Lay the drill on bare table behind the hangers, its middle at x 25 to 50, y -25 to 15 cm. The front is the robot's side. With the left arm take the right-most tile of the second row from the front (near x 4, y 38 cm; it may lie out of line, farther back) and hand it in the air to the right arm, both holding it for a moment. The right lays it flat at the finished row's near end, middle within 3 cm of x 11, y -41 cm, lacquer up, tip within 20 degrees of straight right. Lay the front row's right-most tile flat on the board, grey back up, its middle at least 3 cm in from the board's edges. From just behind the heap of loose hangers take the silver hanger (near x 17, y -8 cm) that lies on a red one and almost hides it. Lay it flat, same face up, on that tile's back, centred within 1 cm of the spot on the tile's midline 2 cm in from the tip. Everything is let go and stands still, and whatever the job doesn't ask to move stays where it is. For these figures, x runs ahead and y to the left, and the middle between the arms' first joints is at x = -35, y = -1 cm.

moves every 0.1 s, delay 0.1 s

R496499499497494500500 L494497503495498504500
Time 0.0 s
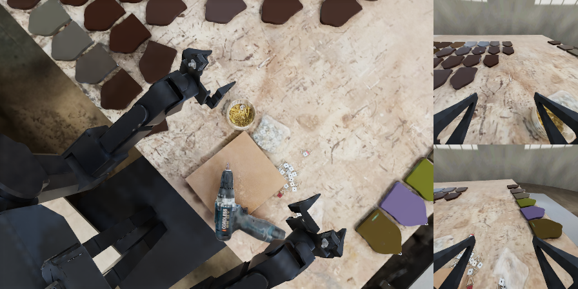C584 R570675226577533555558501419099e483689147 L504675317577534554559497419099e403689258

R492497497494488499500 L488493506490496508500
R490495490489481496500 L481480513487493509500
R484494488486476496500 L478472517484491511500
R485493486485475495500 L476469519483490512500
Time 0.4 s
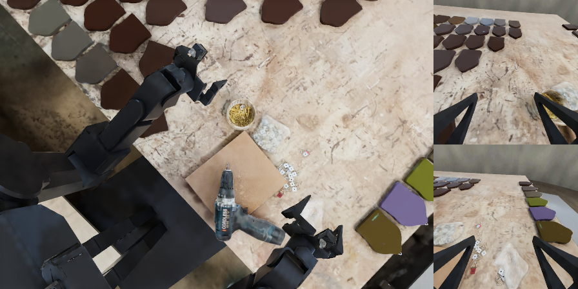C584 R565675225562540567575494434099e489685138 L496678319563559550566492425099e406687264

R483492489486474495500 L475471520483491513500
R483494490485474495500 L475473521483491513500
R484492491486474495500 L467478524488495522500
R486490493487474495500 L459483521482493527500e476322641
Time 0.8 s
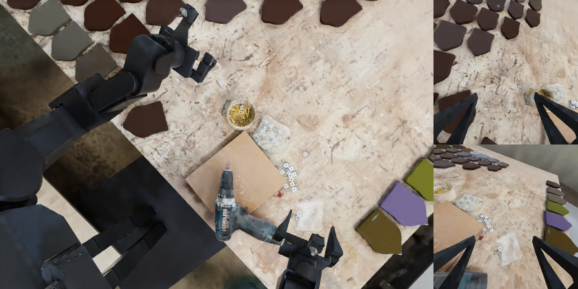C584 R556675221535554577594482470099e504673120 L489668324549580535576480439099e403669298

R487492492486474495500 L449485524478488530500e487343588
R487496491485474496500 L443481534481485530500e486372548
R488499491485475496500 L459475538487487522500
R488504492485475497500 L474492519483491517500
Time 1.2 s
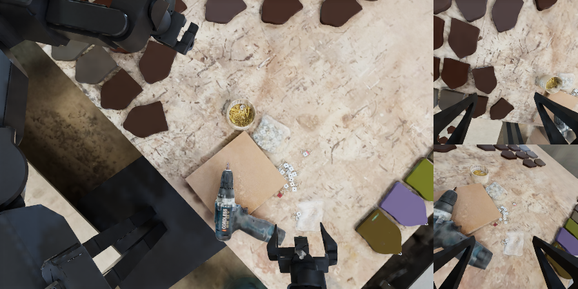C584 R548672218507567574596475514099e520658113 L473661330515599508588490454099e396616333

R485507494486474498500 L474500519485492516500
R486510494486475497500 L474517522491492511500
R485511495485475497500 L480531523497494506500
R484512495485475498500 L480554509496497505500
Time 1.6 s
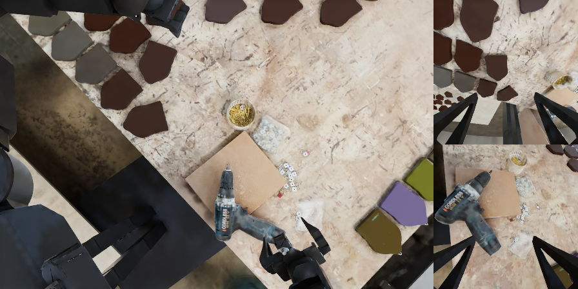C584 R539675215483581556581479555099e534647116 L464663336498599490593498463099e396603334

R485511496486475497500 L482560507498498502500e495517498
R485512495486475498500 L487554505e498515498
R483511496486475498500 L487547509
R485509500489480499500e528473531 L492538504
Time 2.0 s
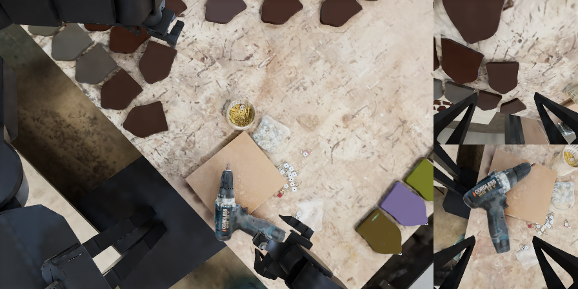C584 R531680212470591528554492584099e546639126 L458685339496599488593499464099e394610333

R486507502492484500500e523474528 L496530498
R497504498494491498500 L506514497
R500502501498497499500 L506505497
R499500502 L503502497
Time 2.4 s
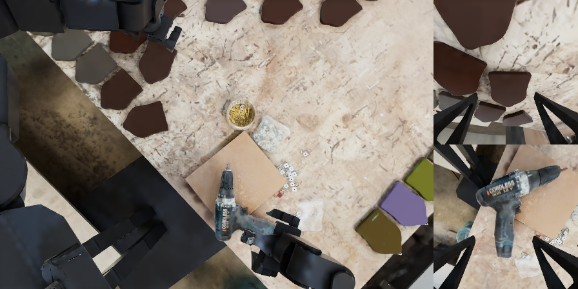C584 R527682211467594513537500593099e553632135 L456694340494599488594501466099e394614333

R499500502 L503502498
R499500502 L503502498
R499500502 L503502498
R499500502 L503502497
R499500502 L503502497
L503502497
L503502497
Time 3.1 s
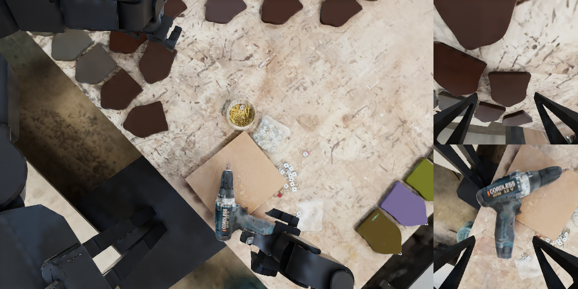C584 R527682212467594513537500593099e553632135 L456693340495599488594501466099e394614333

L503502497
L502502497
L502502497
L502502498
L502502498
L502502498
L501501498
L501501499
L501501499
L501501499
L501501498
L501501498
L501501499
L501501499
R498508500500499500500 L501501498
R496516501500497500500 L501501498
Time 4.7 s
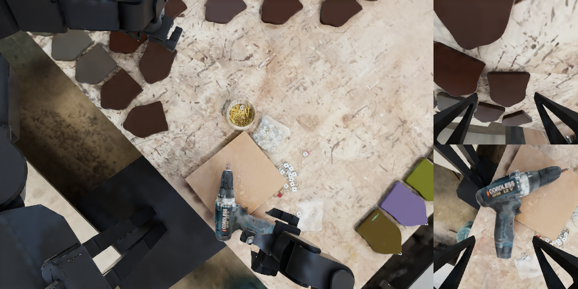C584 R527682212468594513536500593099e553633136 L457694340495599487594501465099e395614333

R490525501500497502500 L502506498
R488530501500498502500e492521504 L503511498
R488529501e492518503 L502514497
R490524500 L502513498
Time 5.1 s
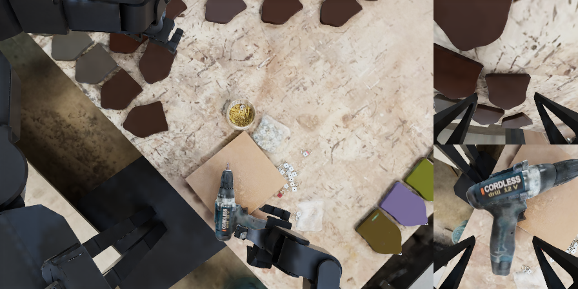C584 R525692213468594512532499595099e551639138 L457696340495599488594501465099e395616333

R489522500 L502512499
R490517501 L502512499500501500500
R496508500 L501508498
R498503499e501499499 L500504499
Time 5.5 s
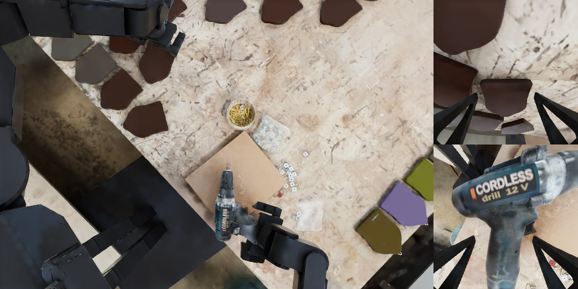C584 R522699214467594511531500595099e548645139 L458700340495599488593500464099e397618332

Re502496499
R501500497
R502499497
R502500497
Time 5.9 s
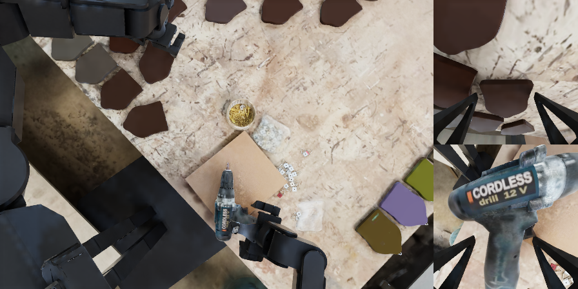C584 R521700214466593512532500595099e548645139 L458701340495599487594501465099e397618332

R502500497
R502500496
R501499497
R502499497
R502500496
R502500496
R502500497
R502500497499500500460 L499503500
R502499497500500500460 L500505500
R502500497500501499460 L499507500
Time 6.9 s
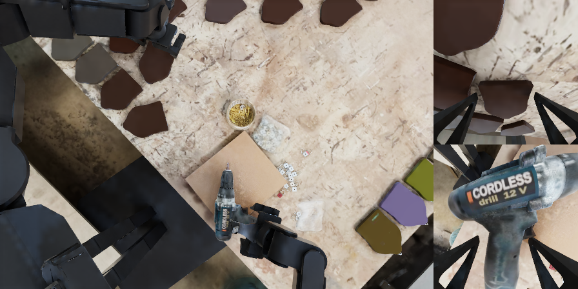C584 R521700214466593511531500595081e548644140 L458702339495599488593500464099e397619332

R501500497500501500460e505491498 L500507500
R501500496499501500460e506488498 L499507500
R503500497499500498460 L500507500
R502489497 L501504500
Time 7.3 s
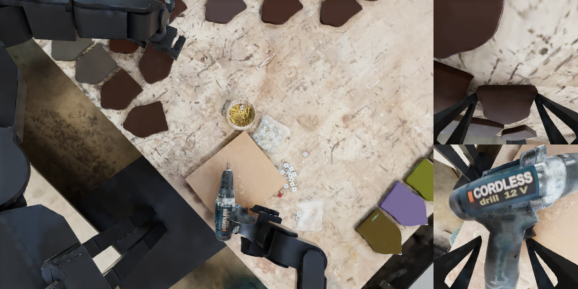C584 R521700214465593511531500595077e550642140 L458704339495599488593501464099e398620332

R502479497 L500503500
R503461497 L500503500499499501476
R503446501503499499490e519452497 L500503500499499500476
R505441505504499498490e519449499 L500502500500500500484
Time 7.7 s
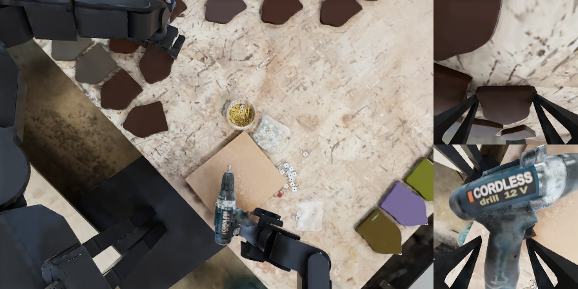C584 R521693212465593508533505594077e553635140 L458704340495599487593500464092e398620332

R505443503503500498490 L499502499500500500485
R513458508502506498490 L499497499500500500485
R522469515502513498490 L499492499
R539482526501523498490 L499483500
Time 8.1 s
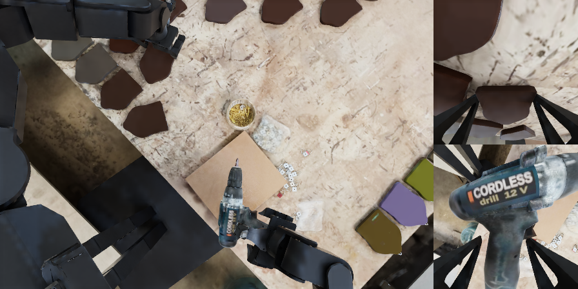C584 R524675216467594511539503592077e559620141 L458704340495599487594500465091e398620332

R550489533500529498490 L500475501
R557494537500531498490 L503470503
R553492541501530498490 L506468504501499497490
R550489543502530498490 L518473497500499494490
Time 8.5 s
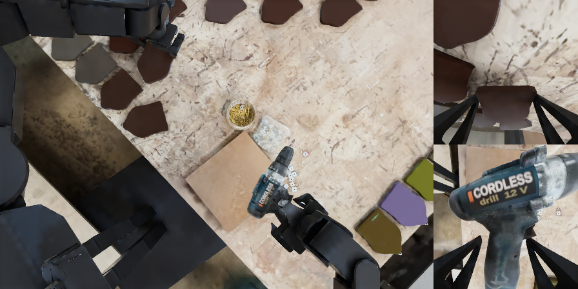C584 R543676227476595518573505568076e560617144 L459698338495599485594500465091e397618333

R551485544503529498490 L526476492499498492490
R554483544503530498490 L538477486497498489490
R556482545504531497490 L548477482496498487490
R555481546504530497490 L550479479495498486490
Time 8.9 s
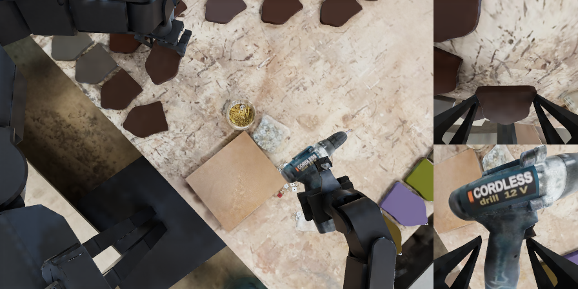C584 R562678241488597522595505530076e561619154 L468692334504598482595490470091e399619333

R555481545503530497490 L547480481495498487490e515522497
R557480546503530497490 L544481482496497488490e516523495
R558479545503530497490e500486547 L543485478495497488490
R554481541503529497490e498485548 L543483478494498488490
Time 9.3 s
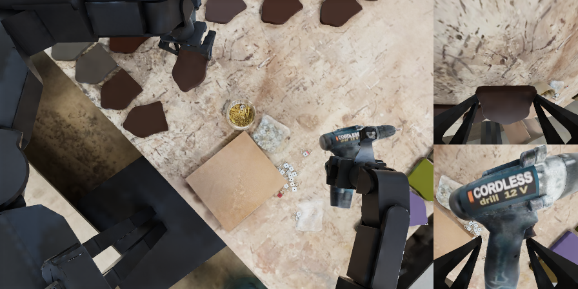C584 R581680255500598522599503486076e561620170 L486685327522595477593473475091e406627332

R550485537503526496490 L543481480495497488490
R535500526503517497490 L542483481495497488490
R523512516502510498490 L542483480494497488490
R514517507502505499490 L541484481494496489490
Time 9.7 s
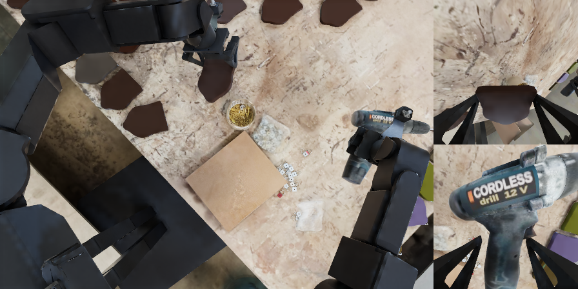C584 R596682267510597521591500458076e559619187 L504679319538588472588456481091e415635329

R508522502502503499490 L542483481494496488490
R505518501 L542483481494497488490
R504511504 L541484481494497489490
R504504508 L541483482494496489490
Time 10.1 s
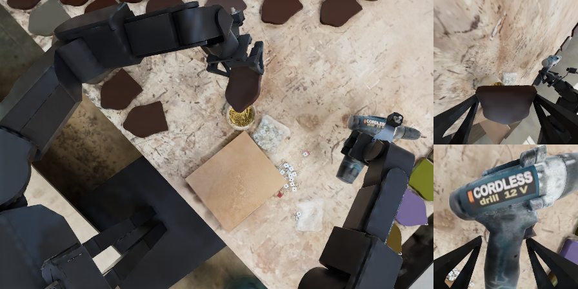C584 R598695266510598519589500454076e556623191 L521673311553579468581442489091e425645323

R504503510503500499490 L541483481494496489490
R503505508 L540484481494497489490
R504508506 L539484482494497489490
R504506505 L531487487495497491490
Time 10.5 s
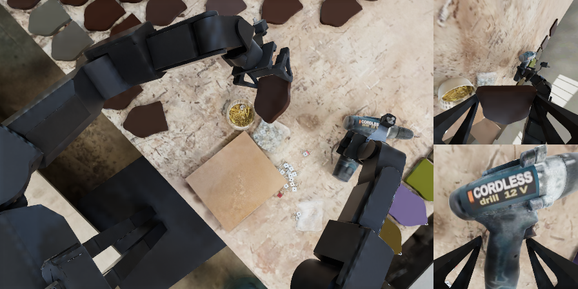C584 R598701267510597520589500455076e555625195 L537668303565568466571430497091e437653316

R504503505 L525490490496498493490
R502501503 L512494498498498497490
R501501502 L503496501
L500496504
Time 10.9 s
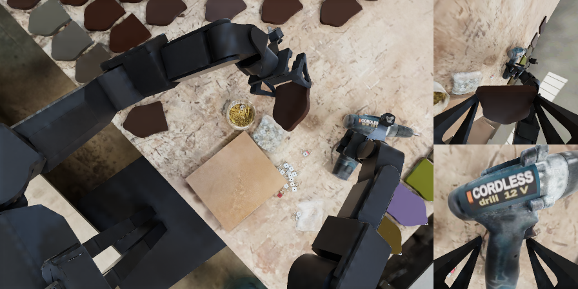C584 R598702268511597522589500455076e554626197 L546665299571561464566425502091e443656311

L500496503
L500496503
L500496503
L500496503
L500496503
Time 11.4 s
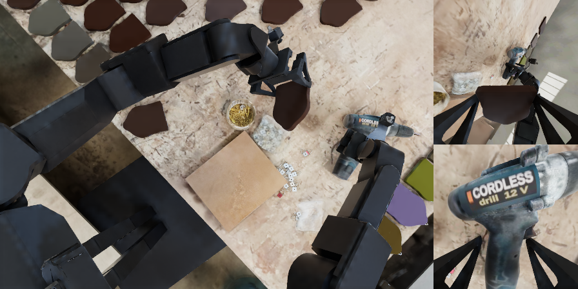C584 R599702268511597522589500455076e553626197 L546665299571561464566425502091e443656311

L500497503
L500498502
L500498502
L500498502
L500498502
L499499502
L499499502
L499499501
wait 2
L500499502
L500499502
hold
R499500500500500500524
R500500500500500500524
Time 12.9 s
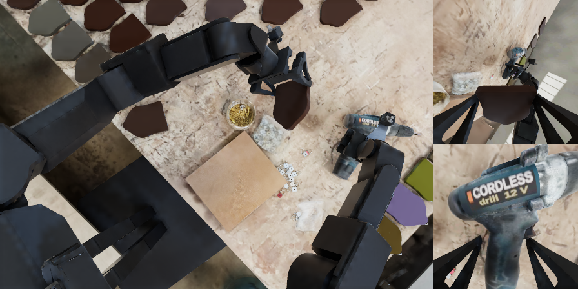C584 R599702268511597522589500455077e553626197 L546665299571560464566425503091e443656311

R500500499500500500522
R500501498499499500505
R501501496
R501501496
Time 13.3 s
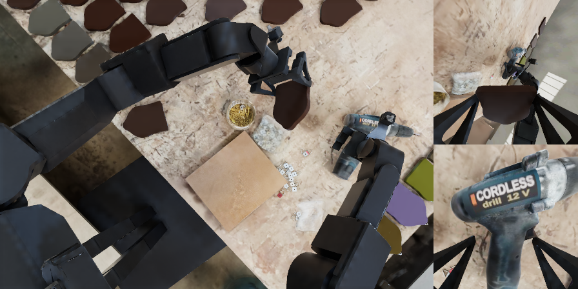C584 R599702269511597523589500455099e553626197 L546665299571560464566425503091e443656311

R501502496
R501491493
R499480491
R497465488
R500454482
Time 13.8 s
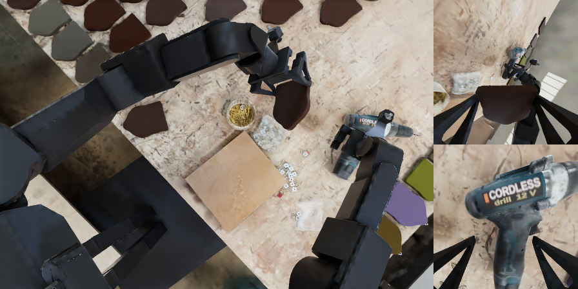C584 R596698269511597521589500455099e555625194 L546665299571560464566425503091e443656311

R489450488502495493500
R476453495503491488500
R453464502503485483500
R441471504503482479500
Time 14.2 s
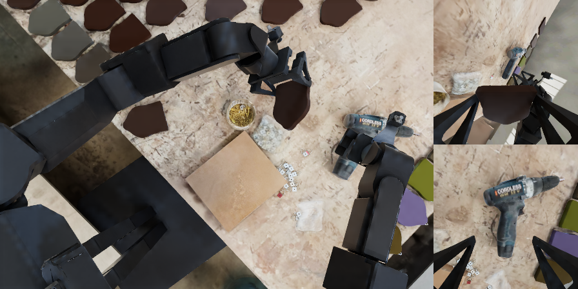C584 R592681265522594525590490457099e560621180 L546665299571560464566425503091e443656311

R431476504502479479500e501505481
R431480501501479479500e500505490
R431485499501481481500
R434484497500482479500
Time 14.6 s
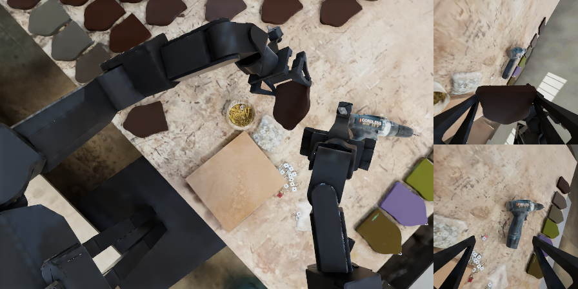C584 R570668270546581538589460478099e560622176 L546665299571560464566425503091e443656311

R435482498501482479500
R434480502501481479500
R442482507501483482500
R453488508500486485500
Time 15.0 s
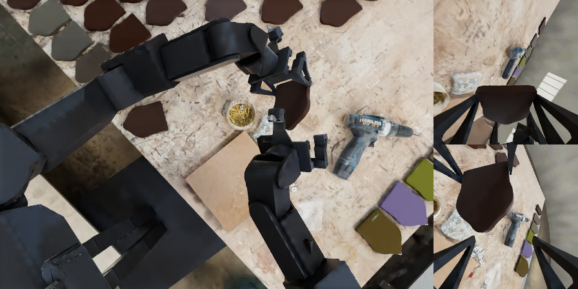C584 R547659271560561552574433494099e560621181 L546665299571560464566425503091e443656311

R481502509499492490500e497490520
R500512512498496495500e498492513
R515514509497500497500
R520515507498502498500
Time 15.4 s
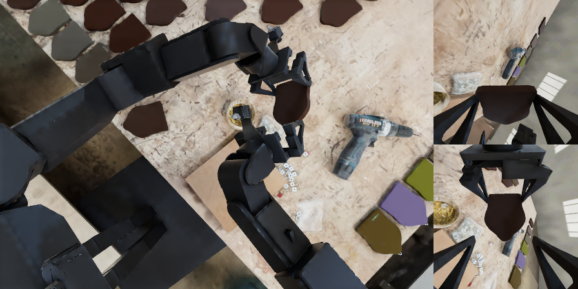C584 R538658277559553561566425501099e558619189 L546665299571560464566425503091e443656311

R514511501498502499500
R508509498497502499500
R503507496497501500500
R502507496
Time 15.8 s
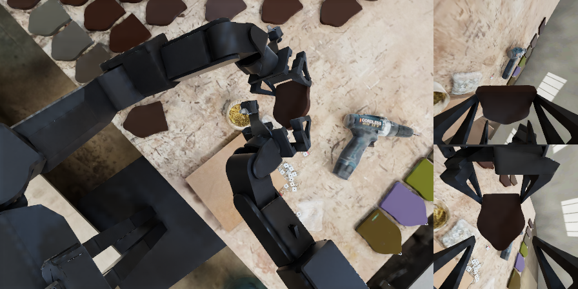C584 R541659279560552560565424500099e558619190 L546665299571560464566425503091e443656311

R503507496
R503506496
R503506496
R503506496
R503506496
R503506496
R503505496
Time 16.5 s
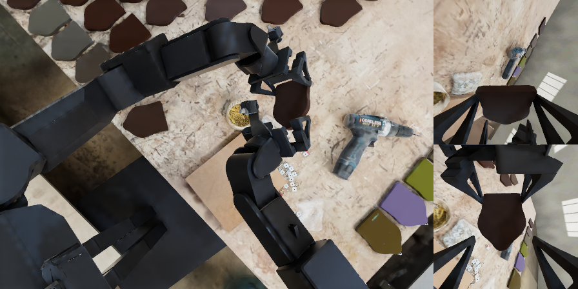C584 R541659279560553560565424501099e558619190 L546665299571560464566425503091e443656311

R502504497
R502502498
R502502498
R502502498
R502502498
R502502498
R502502498
R501501499
R501501499
hold
R502502504
R502504509
